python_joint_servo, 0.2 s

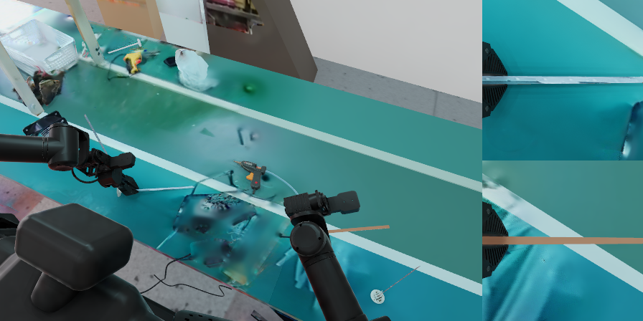R joints -39 -67 43 -117 -136 -12 -89, 473 -379 145, 29 -24 -93, -85 -51 -14, 9. L joints 55 108 32 -118 62 41 -13, 406 313 25, 25 -17 -95, -85 -51 -14, 9. Camera 10 -326 1036, 55 25 -80, 42 -91 0
right.servo_j([-0.681, -1.175, 0.743, -2.037, -2.381, -0.217, -1.560])
right.gripper.move(0.009)
left.servo_j([0.969, 1.887, 0.564, -2.052, 1.073, 0.719, -0.226])
left.gripper.move(0.009)

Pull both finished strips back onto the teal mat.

right.servo_j([-0.632, -1.181, 0.761, -2.057, -2.353, -0.256, -1.523])
right.gripper.move(0.000)
left.servo_j([0.969, 1.888, 0.564, -2.051, 1.073, 0.716, -0.225])
left.gripper.move(0.000)
